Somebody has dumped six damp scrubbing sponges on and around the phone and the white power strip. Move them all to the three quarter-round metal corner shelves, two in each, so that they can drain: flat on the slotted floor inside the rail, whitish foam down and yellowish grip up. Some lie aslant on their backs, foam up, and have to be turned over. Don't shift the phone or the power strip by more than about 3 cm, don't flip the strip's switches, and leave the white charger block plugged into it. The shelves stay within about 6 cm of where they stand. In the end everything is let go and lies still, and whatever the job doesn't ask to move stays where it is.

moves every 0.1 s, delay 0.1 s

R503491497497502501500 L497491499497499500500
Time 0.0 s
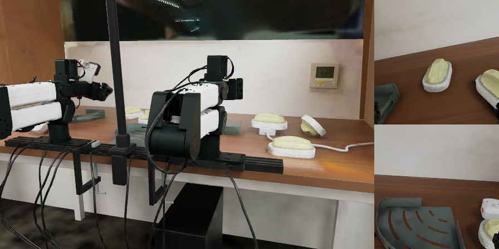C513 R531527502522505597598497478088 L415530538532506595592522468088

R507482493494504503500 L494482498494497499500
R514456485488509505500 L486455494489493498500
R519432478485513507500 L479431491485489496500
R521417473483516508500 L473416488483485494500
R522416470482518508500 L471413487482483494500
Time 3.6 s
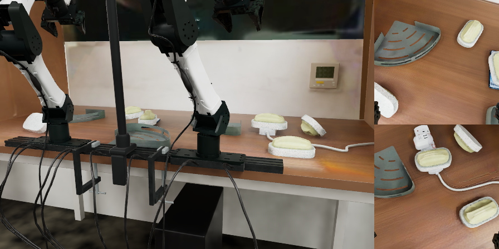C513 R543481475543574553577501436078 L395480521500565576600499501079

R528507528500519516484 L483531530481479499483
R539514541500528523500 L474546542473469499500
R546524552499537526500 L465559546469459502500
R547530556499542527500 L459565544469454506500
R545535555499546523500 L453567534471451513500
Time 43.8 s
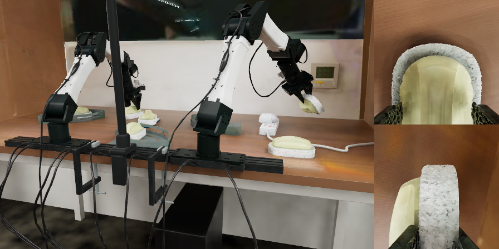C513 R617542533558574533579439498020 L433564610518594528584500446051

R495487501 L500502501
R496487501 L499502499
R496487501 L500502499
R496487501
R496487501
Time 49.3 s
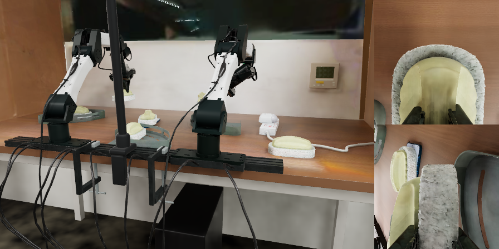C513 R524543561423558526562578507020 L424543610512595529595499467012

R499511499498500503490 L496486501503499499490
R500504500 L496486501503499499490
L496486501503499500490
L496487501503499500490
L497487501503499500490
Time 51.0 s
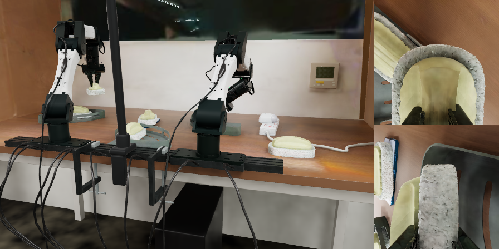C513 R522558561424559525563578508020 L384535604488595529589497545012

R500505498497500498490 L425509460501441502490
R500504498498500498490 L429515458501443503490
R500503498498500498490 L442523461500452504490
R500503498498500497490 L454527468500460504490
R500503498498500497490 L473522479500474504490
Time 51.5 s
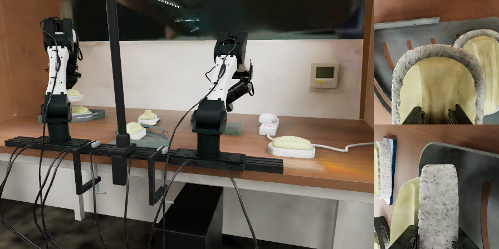C513 R522559561423559525563578507020 L356543589472595512539500592012

R500503498498500498490 L486516486501484503490
R500502498498500498490 L493508493501491503490
R500502498498500498490 L496503493500495502490
R500503498498500498490 L496498495500497502490
R500502498498500498490 L496498495500498502490
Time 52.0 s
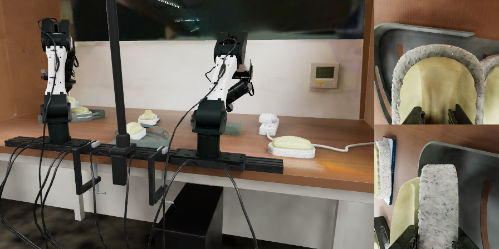C513 R522559561424560525563578507020 L351548586469595507522500597012

R500502498498500498490 L496498495500498502490
R500502498498500498490 L496498495
R500502498498500498490 L496498495
R500502498498500498490 L496498495
R500502498 L496498495
R500502499 L497498496
L497497498
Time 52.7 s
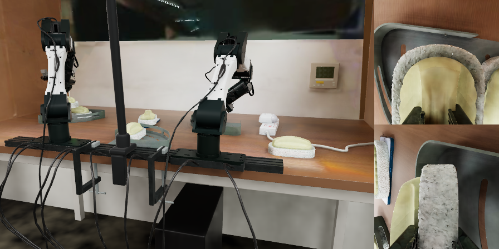C513 R522560561424561524564577507020 L351549585468595506521500598012

L498498499
hold
hold
hold
R500499500500500500533
R500499500500500500533
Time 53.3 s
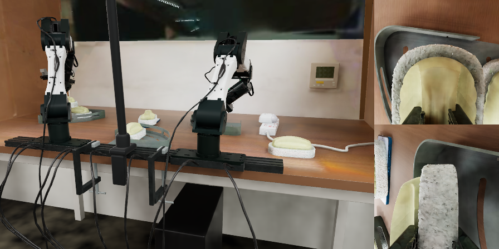C513 R522560561425561524564576506026 L350548585468594506521500598012

R500499500500500500519
hold
hold
hold
R501500501 L501504501
R503502501 L501508502500501500490
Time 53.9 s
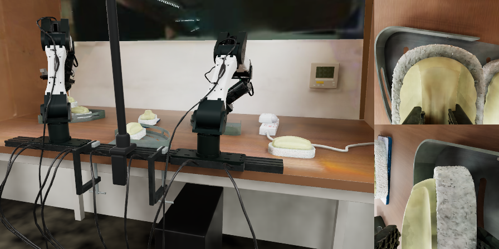C513 R522560561425561524564576506051 L350548585467594507520500598012

R509504502 L501516502
R515506503 L502523502
R523504505 L502528501
R529501506504500498500 L503531499497501500490
R533488507506500497500 L503531498496501500490
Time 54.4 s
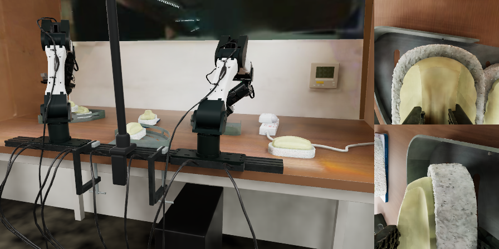C513 R525562560423561521563578503051 L350555586466594509520498598012

R533476507507500497500 L503531498496501499490
R531461504508502495500 L503527499496501499490
R531452500508504494500 L504525498495502499490
R543456483501511490500 L504522498495502499490
R556454473497518485500 L504521498495501499490
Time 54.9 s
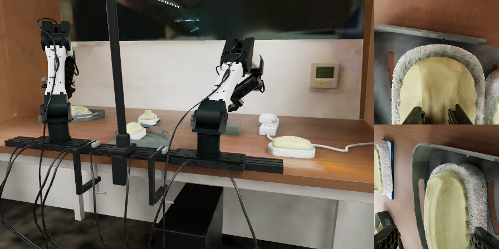C513 R533554560425562523564577500051 L350558586466593510520497598012

R568457456489526482500 L504519498495501498490
R573465446483532481500 L504519498495501498490
R569476436479536482500 L504519498495502498490
R565484430477538483500 L504519498495502498490
R558486423477540483500 L504519498495502498490
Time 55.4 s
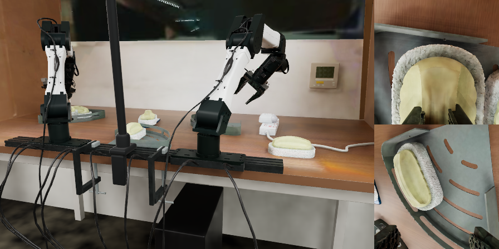C513 R558542541448579533570562463051 L350558586466593510520497598012

R555486420477541483500 L504519498495501498490
R547486415478543483500 L504519498495501498490
R543487413478545482500 L504517499496501499490
R535489408478546483500 L503514499497501499490
R530490406479547482500 L503514499497501499490
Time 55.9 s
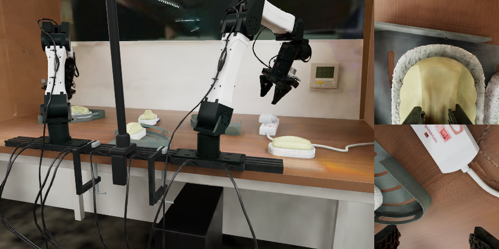C513 R575538509479594526545533417051 L350560586466594509520498598012

R522492404480549482500 L504513499497501499490
R516493403480550481500 L503512499497501499490
R510499413482545483500 L503512499497501499490
R507506423483540484500 L503512499497501499490
R505510447487528489500 L503512499497501499490
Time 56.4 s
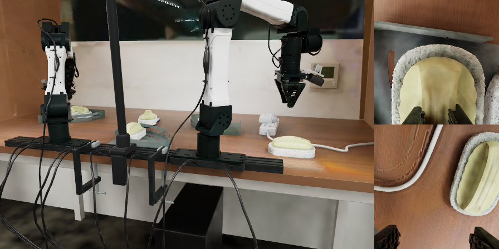C513 R580538475507599508493508401051 L350560586466594509520498598012

R504510465491518492500 L503512499497501499490
R505504480495510493500 L503511499497501499490
R504499485496506494500 L503509500
R504495489497504494500 L502504500
R505494490498504494500
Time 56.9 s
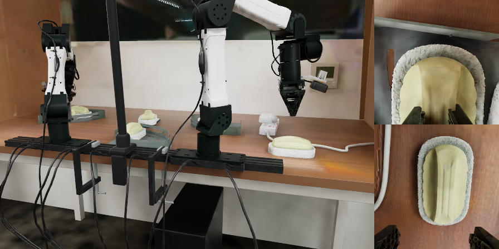C513 R580542466511599498476501403051 L350563585467594507520500598012

R504495491498503495500
R504495491498503495500
R504495491498503495500
R504495491498503495500
R504495491498503495500
R504495491498502495500
R504495491498502495500
R504495493498502496500
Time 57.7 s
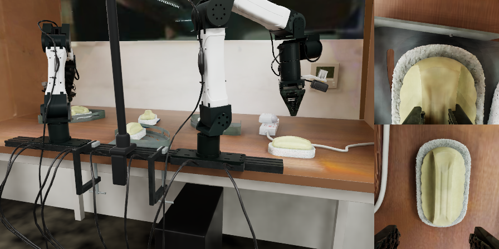C513 R580542465513599497475501403051 L350563585467594506520500598012

R504496494499502497500
R503497494499502497500
R503497495499502497500
R503497495499501497500
R503497495499501497500
R503497495499501497500
R503497495499501497500
R503497495499501497500
R502497495
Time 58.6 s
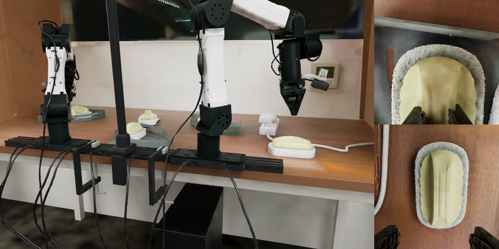C513 R581542464514599497474501403051 L350563585467594506520501598012

R501498497
R501499498
hold
hold
L500500501500500500540
L500500501500500500540
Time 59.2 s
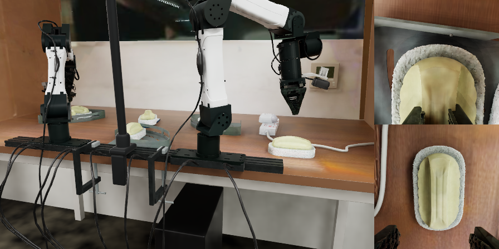C513 R581541464516599496474501404051 L350563585467594506521501598018

L500499501500500500527
hold
L500499501
L500499502
hold
R501508499 L500494501
R503515498 L500489501
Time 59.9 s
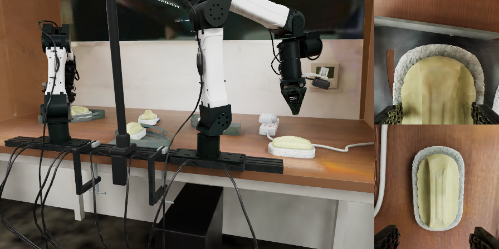C513 R581541463516599496473501404051 L350563585467594506521501598051

R503530496 L502473504501501500500
R504540495 L505458506502502500500
R502545495498500504500 L523453513503508500500
R500545496498499505500 L541453518504514499500
R499538497498499505500 L565461520504522498500
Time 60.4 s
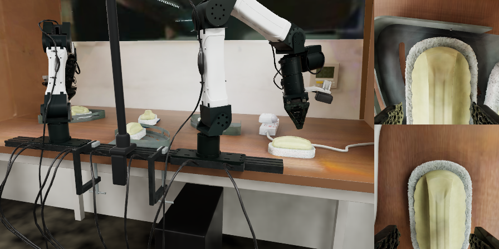C513 R585553462520598497472503404051 L354555585468595503525505597051

R499531497498499504500 L579466521504527496500
R499523498499499504500 L587469514504529495500
R498518498499499504500 L588467510504530495500
R497512499499498504500 L588467501504530495500
R497509500499498504500 L587466496503530494500
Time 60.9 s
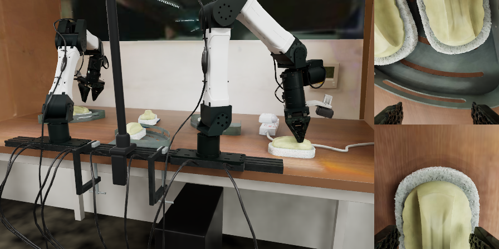C513 R586562461519598496471502404051 L391549591476596511563507578051

R497508500499498503500 L586466489503530494500
R497508500499499503500 L586467485503530494500
R497508500499499503500 L584467478503531494500
R497507500499499503500 L583467473502531493500
R497507500499499503500 L580467465502531493500
